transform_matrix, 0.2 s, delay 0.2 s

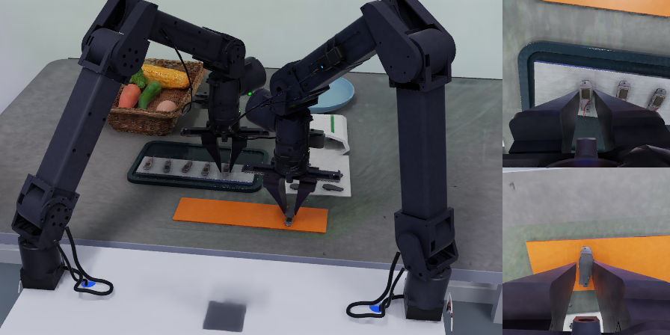R 206 -78 33, 1 1 -100, 7 100 1, 15. L 347 59 25, -2 0 -100, -9 100 0, 13. Camera -820 -138 761, 84 11 -53, 12 -99 0
right matrix: -0.998 0.069 0.015 0.206 0.069 0.998 0.008 -0.078 -0.014 0.009 -1.000 0.033; gripper: 0.015
left matrix: -0.996 -0.087 -0.016 0.347 -0.087 0.996 0.000 0.059 0.016 0.002 -1.000 0.025; gripper: 0.013

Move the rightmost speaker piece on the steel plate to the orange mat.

right matrix: -0.998 0.057 0.008 0.208 0.057 0.998 0.006 -0.079 -0.008 0.007 -1.000 0.025; gripper: 0.000
left matrix: -0.996 -0.088 -0.025 0.349 -0.088 0.996 0.008 0.058 0.024 0.010 -1.000 0.044; gripper: 0.008
